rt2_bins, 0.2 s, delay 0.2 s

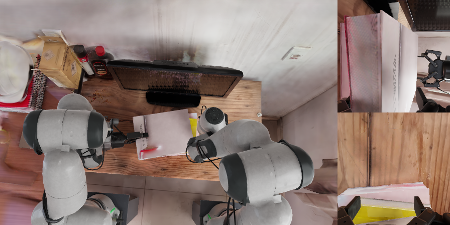R 388 -172 103, 0 0 -100, -100 -6 0, 89. L 350 103 107, 22 -91 -34, 8 -33 94, 89. Camera 135 -24 1401, 26 2 -97, 7 -100 0

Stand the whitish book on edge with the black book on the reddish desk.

0 126 120 128 130 128 122 1 128 128 142 129 128 127 34
